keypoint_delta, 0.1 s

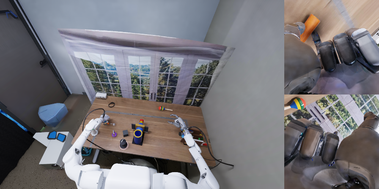R 317 1038 661, -86 34 40, -42 1 -91, 70, tips -55 -128 228, -51 -213 228, -17 -148 123, 4 -150 118, 19 -160 112. L -363 1249 728, -26 96 6, 9 -3 100, 16, tips -65 147 221, -66 174 223, -34 144 124, -13 145 122, 3 152 113. Camera 1280, 3 72 69, 100 -4 0

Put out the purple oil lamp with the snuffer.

R500500500502500504498500496t500499500i500500500l500500500 L501518501498501482501500515t500500500m500500500
